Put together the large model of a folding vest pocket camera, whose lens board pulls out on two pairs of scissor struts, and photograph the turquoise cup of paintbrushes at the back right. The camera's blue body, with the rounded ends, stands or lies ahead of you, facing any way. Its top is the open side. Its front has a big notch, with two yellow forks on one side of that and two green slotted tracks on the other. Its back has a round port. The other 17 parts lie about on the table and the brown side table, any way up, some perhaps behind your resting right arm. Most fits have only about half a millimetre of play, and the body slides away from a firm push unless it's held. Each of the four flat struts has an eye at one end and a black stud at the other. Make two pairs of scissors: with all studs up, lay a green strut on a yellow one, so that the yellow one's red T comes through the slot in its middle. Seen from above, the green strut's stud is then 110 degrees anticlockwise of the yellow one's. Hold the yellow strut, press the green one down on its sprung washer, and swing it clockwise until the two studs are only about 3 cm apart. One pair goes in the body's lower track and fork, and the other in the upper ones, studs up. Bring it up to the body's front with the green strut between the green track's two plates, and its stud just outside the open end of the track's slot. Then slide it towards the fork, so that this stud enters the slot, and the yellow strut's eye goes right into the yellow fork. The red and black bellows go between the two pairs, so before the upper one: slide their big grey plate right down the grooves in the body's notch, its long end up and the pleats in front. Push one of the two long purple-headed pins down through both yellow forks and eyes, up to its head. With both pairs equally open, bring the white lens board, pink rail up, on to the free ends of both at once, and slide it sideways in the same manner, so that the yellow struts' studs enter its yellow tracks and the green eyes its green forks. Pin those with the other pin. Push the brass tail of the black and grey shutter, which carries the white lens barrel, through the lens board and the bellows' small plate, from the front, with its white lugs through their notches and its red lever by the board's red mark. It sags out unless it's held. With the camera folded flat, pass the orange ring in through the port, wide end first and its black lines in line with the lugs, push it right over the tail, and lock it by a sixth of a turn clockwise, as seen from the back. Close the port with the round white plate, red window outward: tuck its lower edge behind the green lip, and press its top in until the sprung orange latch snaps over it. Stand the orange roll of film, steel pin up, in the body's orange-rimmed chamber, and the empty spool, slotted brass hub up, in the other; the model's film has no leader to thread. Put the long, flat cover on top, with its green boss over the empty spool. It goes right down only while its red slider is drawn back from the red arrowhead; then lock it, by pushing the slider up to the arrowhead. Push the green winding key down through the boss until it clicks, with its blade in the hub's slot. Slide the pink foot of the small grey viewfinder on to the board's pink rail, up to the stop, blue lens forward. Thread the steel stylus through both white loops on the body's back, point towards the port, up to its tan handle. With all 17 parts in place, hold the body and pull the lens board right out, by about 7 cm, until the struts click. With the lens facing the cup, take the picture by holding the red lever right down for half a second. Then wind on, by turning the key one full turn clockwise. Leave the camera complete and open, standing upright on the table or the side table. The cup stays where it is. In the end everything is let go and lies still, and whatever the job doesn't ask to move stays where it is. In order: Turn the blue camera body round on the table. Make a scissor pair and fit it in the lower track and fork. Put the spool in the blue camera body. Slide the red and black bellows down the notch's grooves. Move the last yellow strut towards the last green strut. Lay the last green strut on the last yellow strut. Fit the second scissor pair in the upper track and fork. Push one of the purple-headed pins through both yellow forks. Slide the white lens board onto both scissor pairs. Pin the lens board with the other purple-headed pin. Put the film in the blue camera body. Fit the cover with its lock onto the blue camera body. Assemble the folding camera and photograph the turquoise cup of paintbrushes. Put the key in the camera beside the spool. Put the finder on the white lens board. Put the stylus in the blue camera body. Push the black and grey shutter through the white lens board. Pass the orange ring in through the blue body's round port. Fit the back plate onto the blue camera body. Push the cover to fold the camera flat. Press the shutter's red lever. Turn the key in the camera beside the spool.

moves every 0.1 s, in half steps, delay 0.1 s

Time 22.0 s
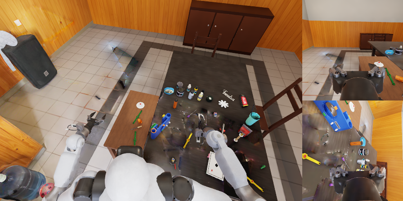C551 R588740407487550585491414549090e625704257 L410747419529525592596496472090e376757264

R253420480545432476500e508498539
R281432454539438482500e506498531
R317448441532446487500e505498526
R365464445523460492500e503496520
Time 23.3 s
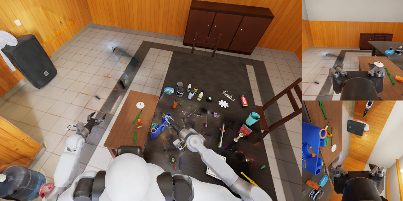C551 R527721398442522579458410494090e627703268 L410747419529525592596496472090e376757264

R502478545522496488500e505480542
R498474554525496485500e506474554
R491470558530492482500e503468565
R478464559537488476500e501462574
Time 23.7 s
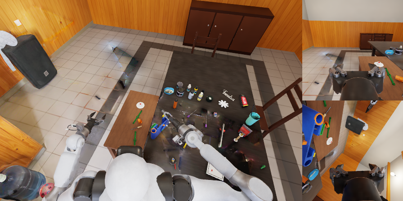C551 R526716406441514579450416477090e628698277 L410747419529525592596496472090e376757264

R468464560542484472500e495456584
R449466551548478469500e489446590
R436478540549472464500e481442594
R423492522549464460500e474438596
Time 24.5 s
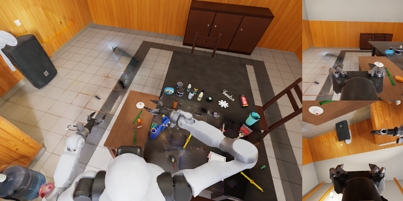C551 R497712413411507545455487412090e618676314 L410747419529525592596496472090e376757264

R457604455539440438500e429430577
R488616456536438435500e423432570
R522626457530438432500e419436563
R554622471525440431500e417442553
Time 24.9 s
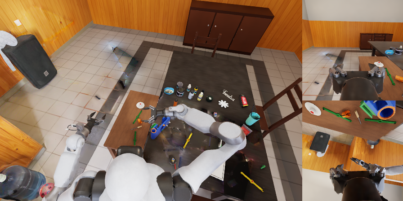C551 R490735401410542506504524403090e604662329 L410747419529525592596496472090e376757264

R583612484521444430500e417446545
R606590501519450433500e420452535
R617566513516456436500e427456528
R617544521511464441500e431464522
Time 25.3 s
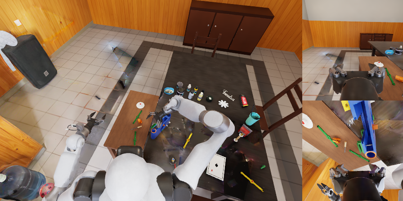C551 R508757396443581484554522419090e588652338 L410747419529525592596496472090e376757264

R606524526510470450500e440470516
R592510527508476459500e451478511
R568500523506484469500e465484507
R540496516504492482500e480490503
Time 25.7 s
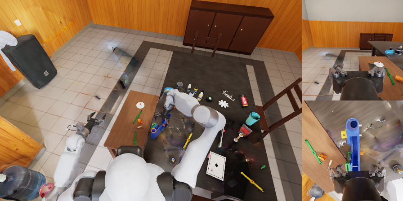C551 R528762400478596480575503433090e576646342 L410747419529525592596496472090e376757264

R515496509502496493500e492496500
R503498505
hold
hold
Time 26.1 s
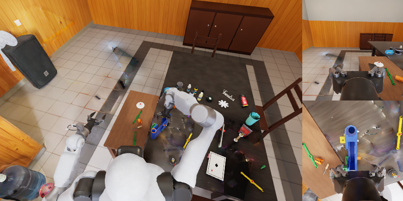C551 R532762402484597481577500436090e574645342 L410747419529525592596496472090e376757264

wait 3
R500504500500500500460
R499510498500500500460
R499514496500500500460
R500516492498500501460e528524503
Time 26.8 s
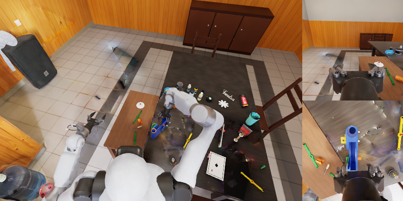C551 R532763402483597482577501436055e575646342 L410747419529525592596496472090e376757264

R502512493498502499470e534528503
R497510495498502501483
R495510495500500500495
R498514494
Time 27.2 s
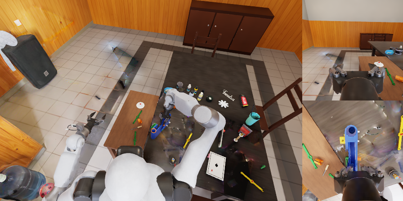C551 R532765402484597481576500436021e579649343 L410747419529525592596496472090e376757264

R498514494e519520503
R500514494e521522503
R496512493
R497510495
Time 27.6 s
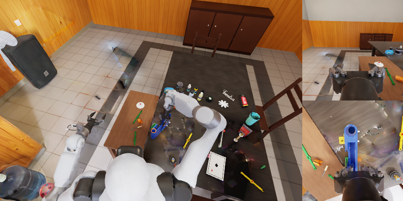C551 R531767401484597482576500435020e581651343 L410747419529525592596496472090e376757264

R498510494
R498512494e513516503
R498512494e516520504
R497512495
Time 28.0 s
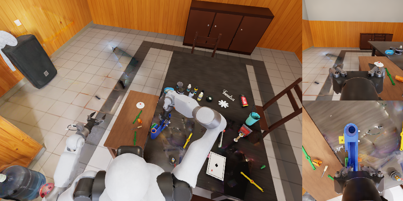C551 R531769401484597482576500435020e582653344 L410747419529525592596496472090e376757264

R497512495
R498510494
R501506496
R501504498
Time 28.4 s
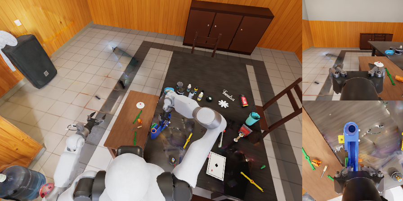C551 R531770400484597482576500436020e583654344 L410747419529525592596496472090e376757264

R501504498
R501504498
R501504498
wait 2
R499502498500500500480
R499504498500500500480
R499502498498500501489
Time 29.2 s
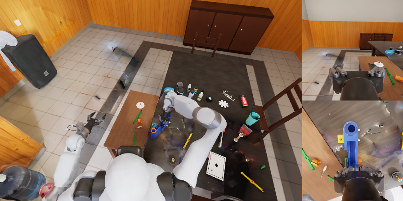C551 R531770400484597481576500435010e583655344 L410747419529525592596496472090e376757264

R500502500500500500494
R500502500500500500494
R500502500500500500494
hold
R498486501500512500494
R494472502500524500494
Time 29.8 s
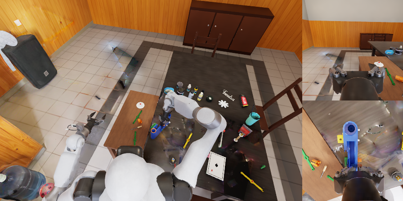C551 R531770400484597481575500434007e583654344 L410747419529525592596496472090e376757264

R490474503500532500494
R488482509502536501494
R489490507502536501494
R489490507502536501494
